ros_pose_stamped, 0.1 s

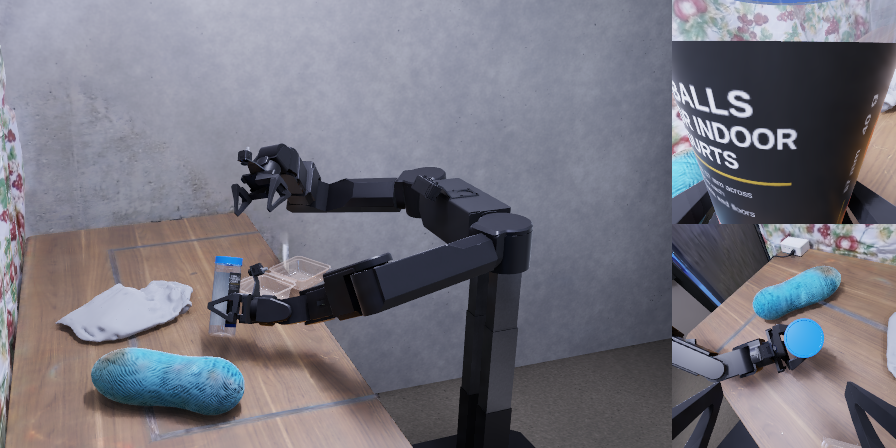R 611 -117 307, 49 67 -55, 66 -71 -27, 94. L 727 -20 113, 83 -56 -4, -51 -74 -44, 60. Base. Camera 992 1547 888, -31 -89 -34, -94 33 0
right_pose: {position: {x: 0.6105, y: -0.1165, z: 0.3072}, orientation: {x: -0.841, y: -0.263, z: -0.381, w: 0.279}}
right_gripper: {position: 0.0943}
left_pose: {position: {x: 0.7271, y: -0.0203, z: 0.1126}, orientation: {x: 0.623, y: -0.360, z: 0.693, w: 0.046}}
left_gripper: {position: 0.0598}
base: {forward: 0.0000, left: 0.0000, turn_left: 0.000}

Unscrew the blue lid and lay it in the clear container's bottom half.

right_pose: {position: {x: 0.6152, y: -0.1113, z: 0.2973}, orientation: {x: -0.845, y: -0.262, z: -0.373, w: 0.279}}
right_gripper: {position: 0.0944}
left_pose: {position: {x: 0.7255, y: -0.0099, z: 0.1238}, orientation: {x: 0.586, y: -0.416, z: 0.696, w: -0.008}}
left_gripper: {position: 0.0186}
